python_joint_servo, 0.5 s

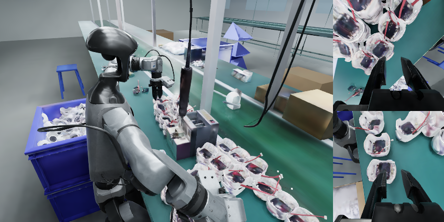R joints -26 -95 64 23 57 -34 70, 170 -288 70, 3 61 -79, 97 -21 -13, 31. L joints -103 91 -87 -7 -21 59 -85, 251 262 157, -1 -11 -99, -84 -55 7, 31. Camera -50 -572 583, 34 80 -50, 92 -39 0
right.servo_j([-0.461, -1.666, 1.120, 0.400, 0.986, -0.585, 1.227])
right.gripper.move(0.031)
left.servo_j([-1.804, 1.586, -1.516, -0.126, -0.372, 1.037, -1.478])
left.gripper.move(0.031)

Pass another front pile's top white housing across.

right.servo_j([-0.466, -1.672, 1.115, 0.398, 0.992, -0.585, 1.232])
right.gripper.move(0.032)
left.servo_j([-1.817, 1.585, -1.556, -0.124, -0.389, 1.035, -1.464])
left.gripper.move(0.032)
